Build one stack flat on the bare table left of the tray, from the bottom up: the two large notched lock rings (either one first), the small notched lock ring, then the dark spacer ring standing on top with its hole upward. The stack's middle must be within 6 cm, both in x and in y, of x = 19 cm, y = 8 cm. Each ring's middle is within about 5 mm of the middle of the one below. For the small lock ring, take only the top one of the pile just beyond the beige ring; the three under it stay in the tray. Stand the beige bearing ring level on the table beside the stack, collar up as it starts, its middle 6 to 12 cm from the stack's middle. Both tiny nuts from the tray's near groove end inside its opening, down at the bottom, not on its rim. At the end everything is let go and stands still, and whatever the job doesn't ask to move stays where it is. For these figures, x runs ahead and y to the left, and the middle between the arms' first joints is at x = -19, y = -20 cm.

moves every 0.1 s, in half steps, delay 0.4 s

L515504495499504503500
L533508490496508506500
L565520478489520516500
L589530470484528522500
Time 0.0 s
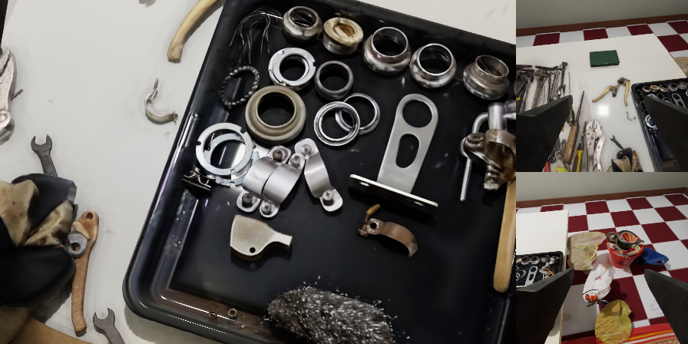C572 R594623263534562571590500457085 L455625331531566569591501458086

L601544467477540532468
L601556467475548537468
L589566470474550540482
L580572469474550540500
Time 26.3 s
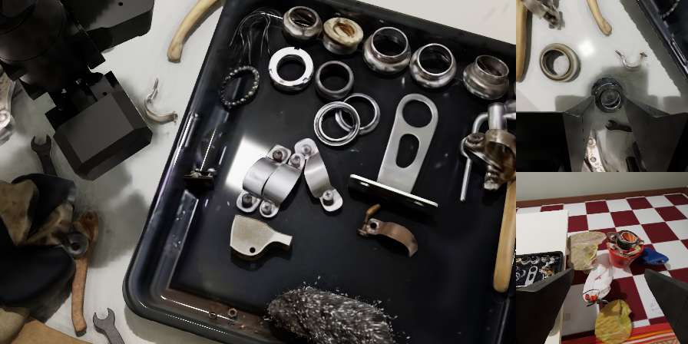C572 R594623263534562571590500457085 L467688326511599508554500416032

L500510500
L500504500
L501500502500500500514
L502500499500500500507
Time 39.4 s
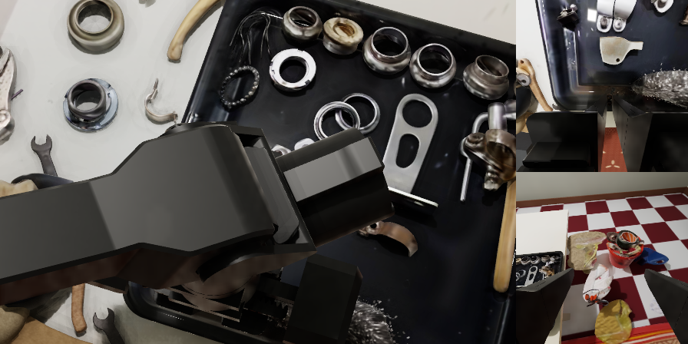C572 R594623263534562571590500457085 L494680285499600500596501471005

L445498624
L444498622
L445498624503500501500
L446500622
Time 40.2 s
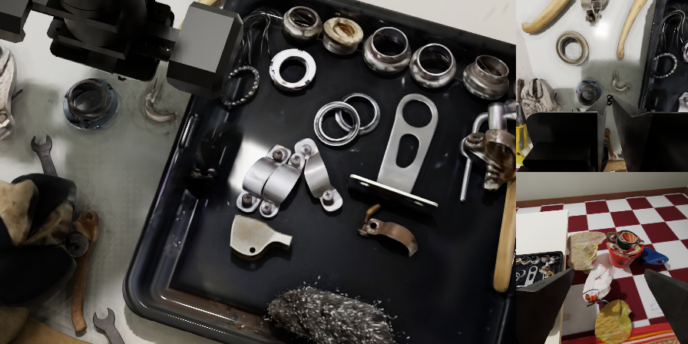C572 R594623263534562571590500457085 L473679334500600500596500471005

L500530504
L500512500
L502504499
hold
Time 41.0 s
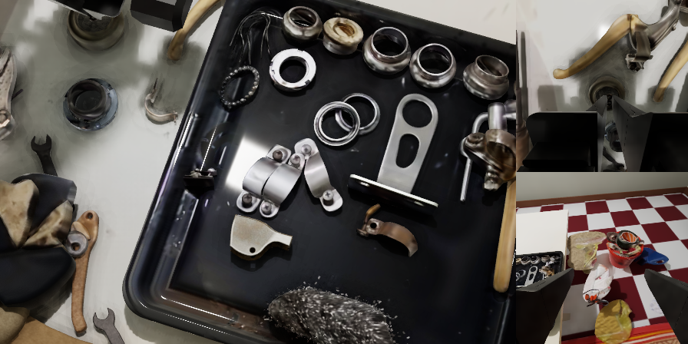C572 R594623263534562571590500457085 L467688346499600500596501471005

hold
hold
hold
hold
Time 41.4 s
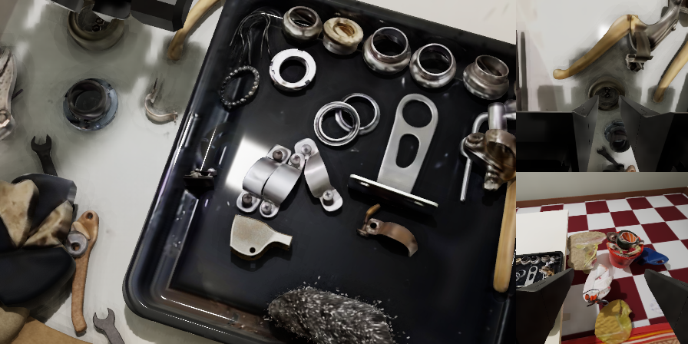C572 R594623263534562571590500457085 L467688346499600500596501471022

L499484498
L498468496
L491446480
L482434464
L481448462
L486466467
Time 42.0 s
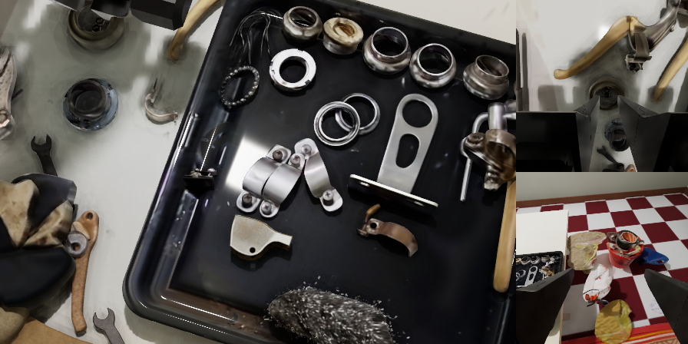C572 R594623263534562571590500457085 L467685346500600500596501471022

L492486482
L498496494
hold
hold
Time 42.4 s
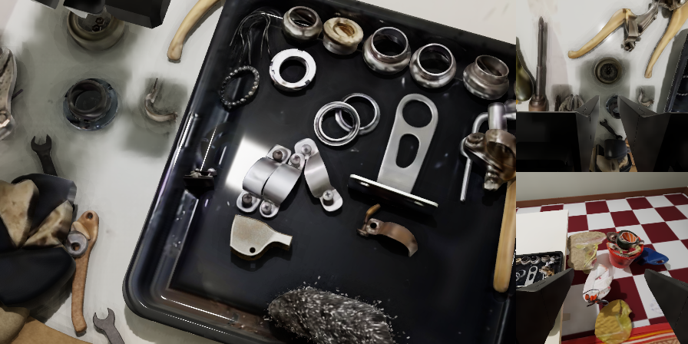C572 R594623263534562571590500457085 L464675339499600500596501470022

hold
hold
hold
hold
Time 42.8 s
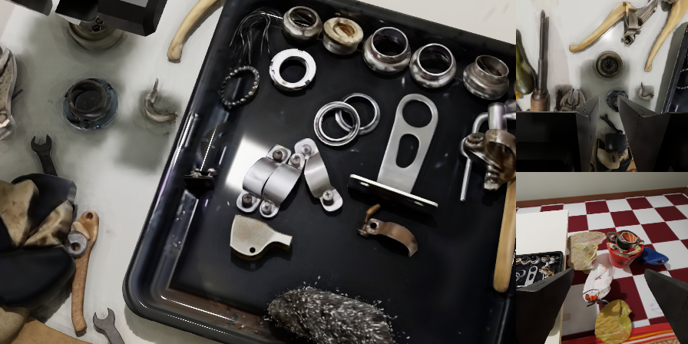C572 R594623263534562571590500457085 L464674338499600500595501470022

hold
hold
hold
hold
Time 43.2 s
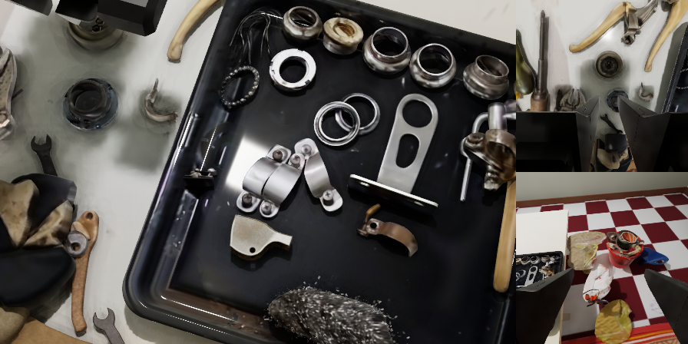C572 R594623263534562571590500457085 L464674338499600500595501470022

hold
hold
hold
hold
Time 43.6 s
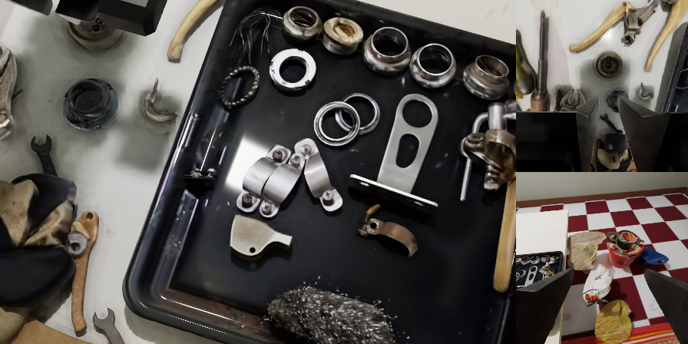C572 R594623263534562571590500457085 L464674338499600500595501470022

done
